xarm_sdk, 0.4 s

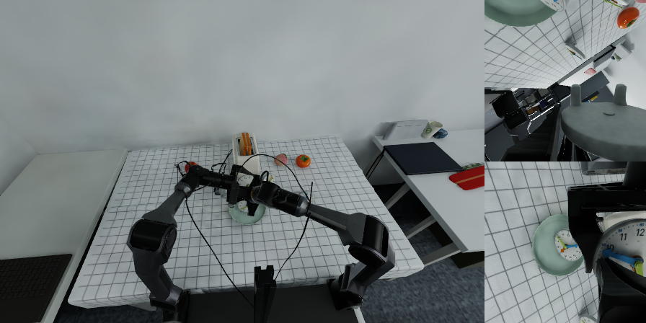R 301 18 225, 54 20 -82, 84 -23 49, 0. L 341 15 228, 6 -88 -48, 82 -23 52, 92. Camera -112 53 874, 67 -2 -74, -6 -100 -2
right.set_servo_cartesian([301.3, 17.9, 224.8, 148.9, -16.8, 84.7])
right.set_gripper_position(0)
left.set_servo_cartesian([340.5, 15.4, 227.9, 132.4, 45.2, 36.9])
left.set_gripper_position(784)

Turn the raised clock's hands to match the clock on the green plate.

right.set_servo_cartesian([317.4, 39.5, 244.0, 147.5, -26.4, 90.8])
left.set_servo_cartesian([339.2, 13.9, 229.6, 132.1, 45.9, 36.4])
left.set_gripper_position(664)
